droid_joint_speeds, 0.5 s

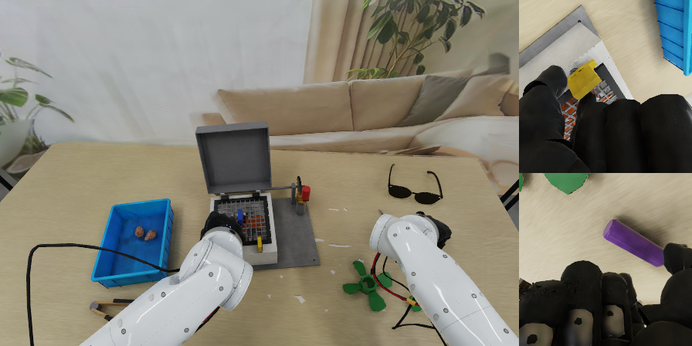R joints -81 -58 69 -89 -84 59 53, 463 -379 45, 29 8 -95, -28 96 0, 39, tips -23 -105 223, -16 -165 199, -1 -115 125, 6 -114 112, 16 -123 108. L joints 78 -72 -42 -106 105 22 -66, 413 97 99, -1 1 -100, 98 18 -1, 25, tips -5 129 207, 4 158 192, 0 121 121, 2 119 99, 18 123 95. Camera 87 -23 721, 68 5 -74, 1 -100 -5

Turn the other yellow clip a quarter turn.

[0.00, 0.00, 0.00, 0.00, 0.00, 0.00, 0.00, 0.55, 0.000, 0.000, 0.000, 0.000, 0.000, 0.000, 0.000, 0.000, 0.000, 0.000, 0.000, 0.000, 0.000, 0.000, 0.000, -0.10, 0.38, -0.04, -0.22, -0.58, -0.73, 0.54, 0.71, 0.000, 0.000, 0.000, 0.000, 0.000, 0.000, 0.000, 0.000, 0.000, 0.000, 0.000, 0.000, 0.000, 0.000, 0.000]
